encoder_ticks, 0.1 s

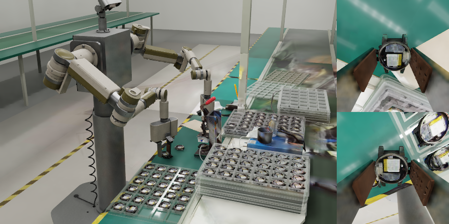R joints -29 79 -100 -119 -89 -61, 340 -71 56, 0 0 -100, -49 -87 0, 48. L joints 20 48 -102 -73 80 89, 452 304 71, 0 -1 -100, -51 86 -1, 48. Camera 946 -1677 896, -32 88 -34, 94 34 0
1717,2942,905,694,1031,1354,48,2272,2589,891,1218,2955,3056,48

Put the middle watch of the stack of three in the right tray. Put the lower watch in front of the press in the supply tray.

1736,2822,836,715,1054,1411,36,2223,2556,943,1161,2960,3254,37
